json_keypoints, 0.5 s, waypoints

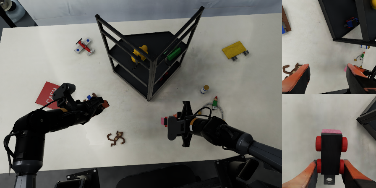R 205 -86 89, 30 31 -90, 95 -11 28, 38. L 251 190 219, 34 -51 -79, 24 -76 60, 55. Camera 73 59 874, 31 -2 -95, -8 -100 -1
{"right": {"points": [169.2, -123.2, 197.6, 177.8, -83.0, 81.2, 232.9, -89.1, 97.6]}, "left": {"points": [209.9, 252.1, 314.0, 259.6, 161.8, 242.0, 241.5, 219.0, 196.9]}}

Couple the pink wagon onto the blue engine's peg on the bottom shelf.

{"right": {"points": [157.7, -136.4, 198.0, 212.3, -68.8, 112.0, 248.9, -79.1, 140.1]}, "left": {"points": [230.5, 171.6, 290.0, 257.6, 54.9, 251.7, 227.3, 91.5, 193.1]}}
